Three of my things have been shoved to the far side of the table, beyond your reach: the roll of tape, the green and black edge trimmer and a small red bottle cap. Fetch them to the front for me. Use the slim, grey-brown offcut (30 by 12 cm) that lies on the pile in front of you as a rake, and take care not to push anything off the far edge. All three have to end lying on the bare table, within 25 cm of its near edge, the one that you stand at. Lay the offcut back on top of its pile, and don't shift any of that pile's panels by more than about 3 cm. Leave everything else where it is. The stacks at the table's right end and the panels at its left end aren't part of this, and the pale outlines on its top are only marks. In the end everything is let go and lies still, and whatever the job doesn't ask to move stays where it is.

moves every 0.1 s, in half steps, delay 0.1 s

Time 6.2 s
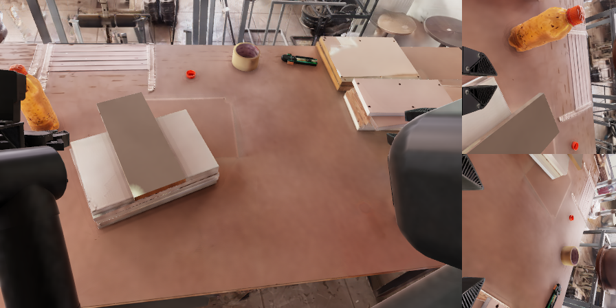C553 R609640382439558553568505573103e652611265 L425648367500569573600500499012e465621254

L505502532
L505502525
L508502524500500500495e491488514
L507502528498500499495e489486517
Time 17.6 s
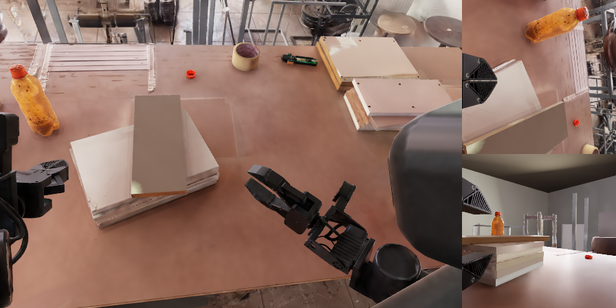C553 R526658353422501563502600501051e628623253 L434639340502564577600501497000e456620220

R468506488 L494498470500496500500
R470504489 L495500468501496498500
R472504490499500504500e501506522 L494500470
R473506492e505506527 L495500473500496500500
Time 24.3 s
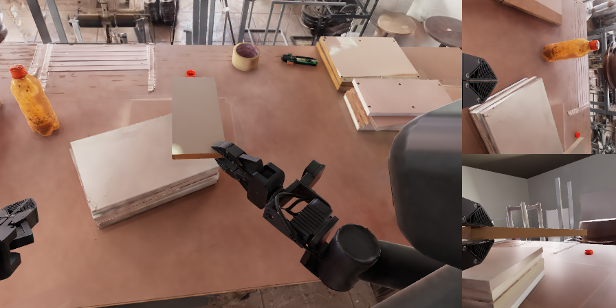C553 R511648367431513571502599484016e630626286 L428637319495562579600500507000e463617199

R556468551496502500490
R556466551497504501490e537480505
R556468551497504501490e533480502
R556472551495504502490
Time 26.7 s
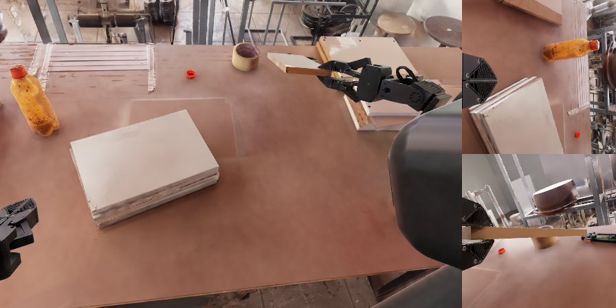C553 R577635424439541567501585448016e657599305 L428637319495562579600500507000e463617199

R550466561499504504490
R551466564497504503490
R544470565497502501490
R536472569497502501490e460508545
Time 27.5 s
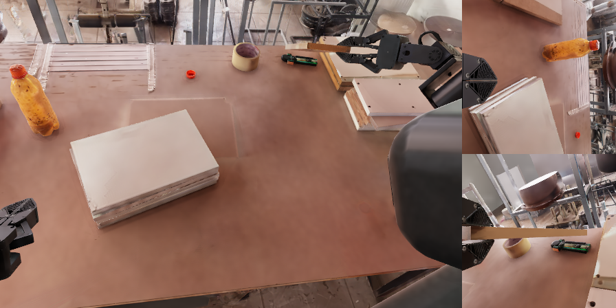C553 R591632446440547565499581441016e645600319 L428637319495562579600500507000e463617199

R497480526501500503490
R497484526e470504523
R496480528e468504522
R497476526502502505490
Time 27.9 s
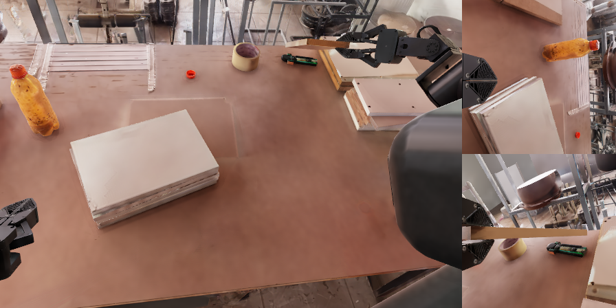C553 R591633450440548564500580440016e641599324 L428637319495562579600500507000e463617199

R500476523
R498480518
R496482516
R498482516501500503490
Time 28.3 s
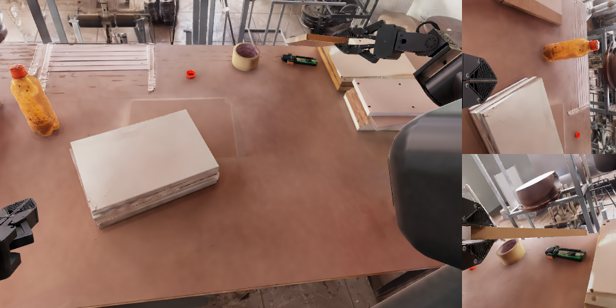C553 R591632453440548564499580439016e638598327 L428637319495562579600500507000e463617199

R498482518
R497482514
R495482507
R496484505
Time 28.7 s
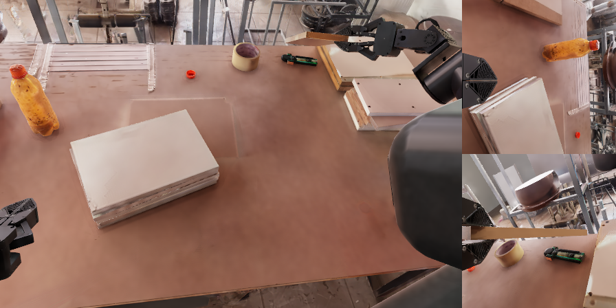C553 R591632455440548564498579439016e636597329 L428637319495562579600500507000e463617199

R496484505
R499484504
R499482504
R499484504
R501492503
R501494503
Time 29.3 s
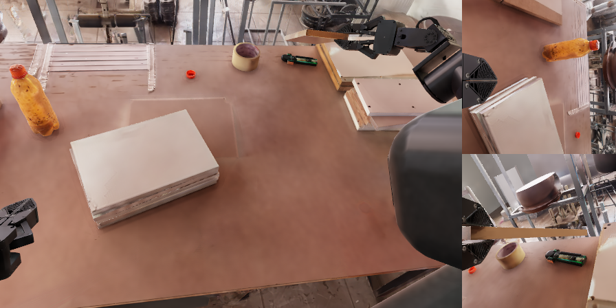C553 R591630455440547564498580440016e636597329 L428637319495562579600500507000e463617199

R501496503
hold
hold
hold
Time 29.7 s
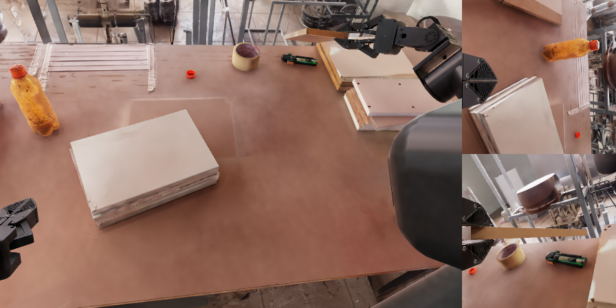C553 R591630456440547564498580440016e636597329 L428637319495562579600500507000e463617199

R501524498
R501546498
R498566495
R496566492
R498546476498498499490
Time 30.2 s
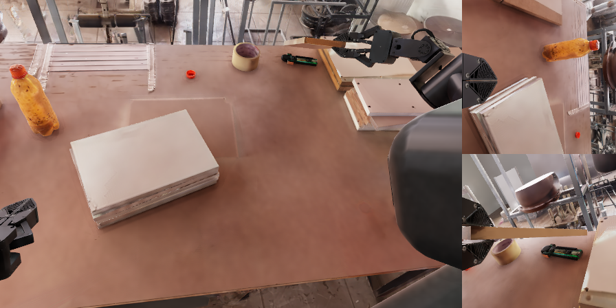C553 R592640455440546565497580440016e636598328 L428637319495562579600500507000e463617199

R500530460
R503518439496494499490
R507516424496494499490
R508516426497494497490
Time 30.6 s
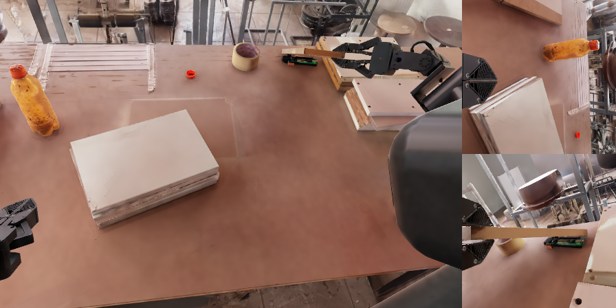C553 R592641446438546563498580440016e641602321 L428637319495562579600500507000e463617199

R511516425495492496490e533522440
R516516423494492498490e529522438
R516514423496494499490
R517516421494492498490
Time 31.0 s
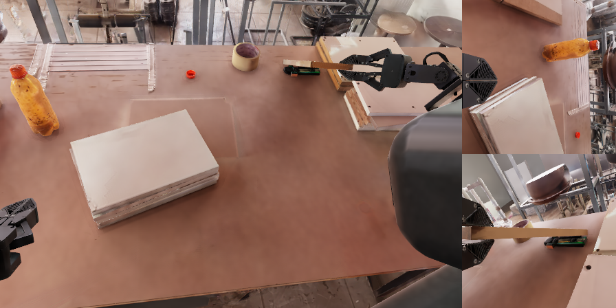C553 R594640432435546560501580440016e648605309 L428637319495562579600500507000e463617199

R519516420494492498490
R521516420495494496490e519514437
R519516420495494496490e513518437
R519514420494494500490
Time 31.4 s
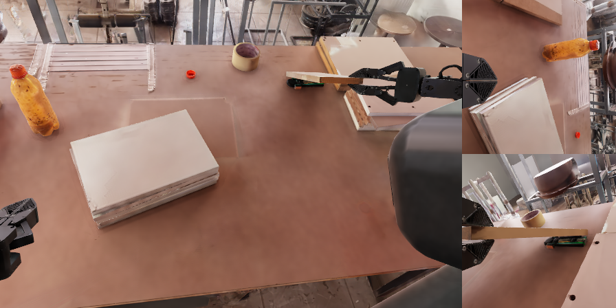C553 R597640417432548556505579439016e654606298 L428637319495562579600500507000e463617199

R520514422494494498490
R520514422494494498490
R521514420494494498490e502514437
R520514422496494499490e496516437
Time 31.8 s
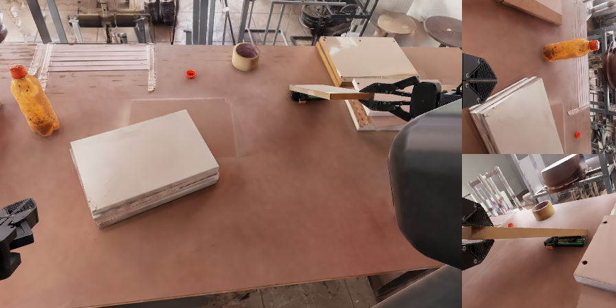C553 R600639403429548552508578438016e656607286 L428637319495562579600500507000e463617199

R521514425
R522514423494496498490
R521512420494496498490
R522512423494496498490
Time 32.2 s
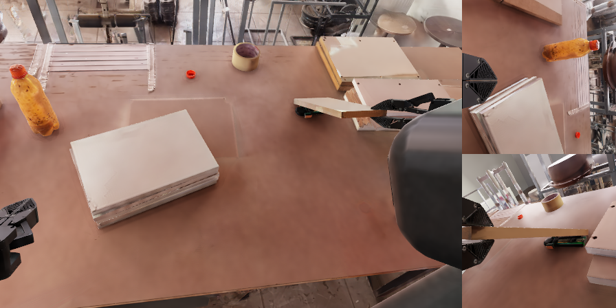C553 R604639388428549549510578438016e657608274 L428637319495562579600500507000e463617199

R523514421494496498490
R522514423e491498437
R522514423496498499490e488498436
R522514423
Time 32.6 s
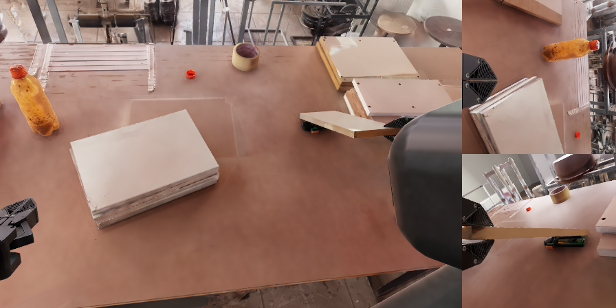C553 R608639374427549547512578438016e656606262 L428637319495562579600500507000e463617199

R522514423494498498490
R521514420494498498490
R521514420
R523514421496498499490
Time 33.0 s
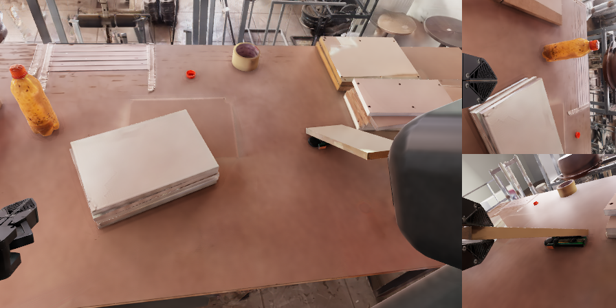C553 R611638360426549546513578438016e655603250 L428637319495562579600500507000e463617199

R522514423e504456444
R522514423e508448443
R522514418495500496490
R522514418495500496490
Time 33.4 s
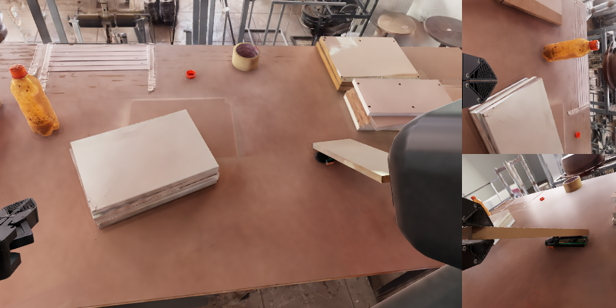C553 R615639345425549545514578439016e655595239 L428637319495562579600500507000e463617199

R521514420e501446451
R520514422e506436455
R520512418492500497490
R520514418494500498490
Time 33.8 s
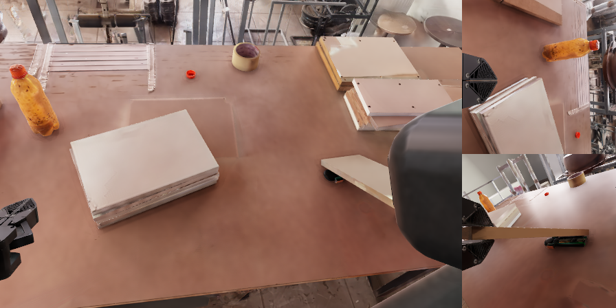C553 R618639331425549545514578439016e653586230 L428637319495562579600500507000e463617199

R521514420
R522514423494502498490e494442466
R523512421494502498490e497436467
R519512420492500497490
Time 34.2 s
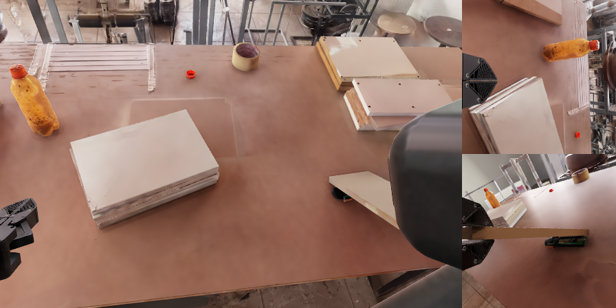C553 R621639317425548545514578439016e650580223 L428637319495562579600500507000e463617199

R514508445496502499490
R512500468501502498490e495472485
R503484497506502500490e507468494
R494468521510502502490
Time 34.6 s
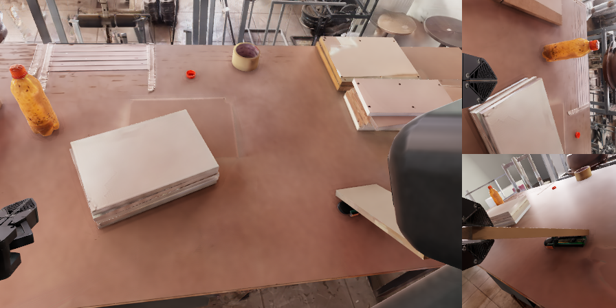C553 R623637311426548547513579441016e649575221 L428637319495562579600500507000e463617199

R478472543509500503490
R469482555508502503490e519486513
R461490558e525484518
R458496551502500501490
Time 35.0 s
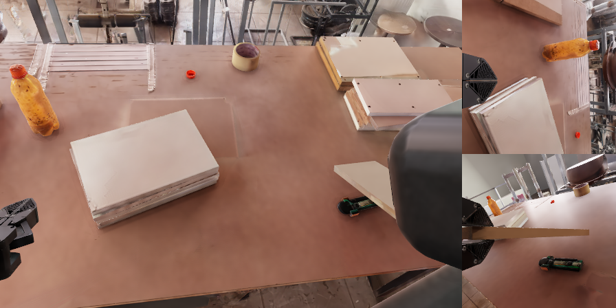C553 R618633322426543551511583446016e652573223 L428637319495562579600500507000e463617199

R457498552
R458494557503500503490e524504526
R457494559505500504490e527504531
R458498555504500501490
